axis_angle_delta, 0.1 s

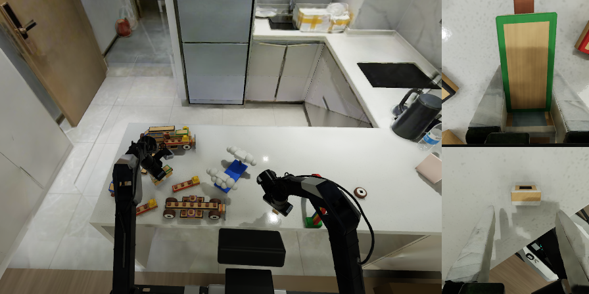R 351 -173 58, 20 -16 -97, -65 -76 -1, 54. L 494 341 56, 18 -18 -97, -69 -73 1, 31. Camera -76 50 957, 64 2 -77, 4 -100 1

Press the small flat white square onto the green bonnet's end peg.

right rotation: 0.26 -0.94 0.21 0.1; gripper: 5.6
left position: 0.0 0.0 0.0; rotation: -0.08 1.00 -0.01 0.1; gripper: 0.0
